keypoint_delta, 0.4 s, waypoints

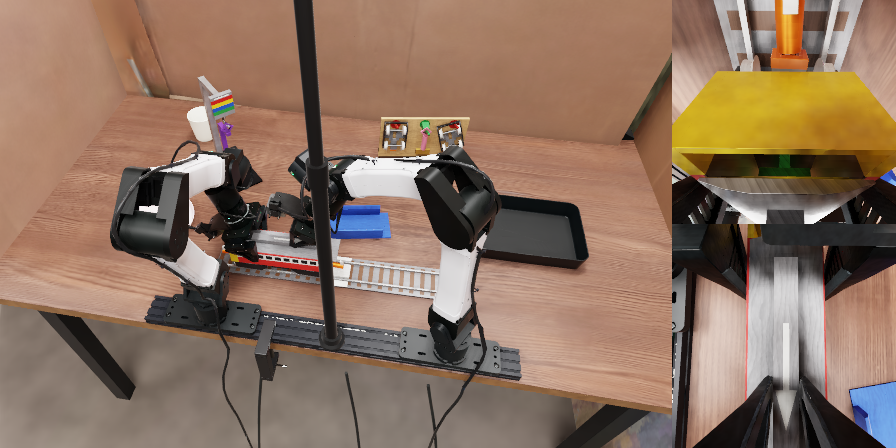R -88 816 665, -47 88 7, 16 0 99, 18. L -177 853 678, 33 94 -5, 15 0 99, 69. Camera 919, 0 75 66, 100 0 0

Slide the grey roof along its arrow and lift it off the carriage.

R492494503489492506487492498 L502500500499500496501500504
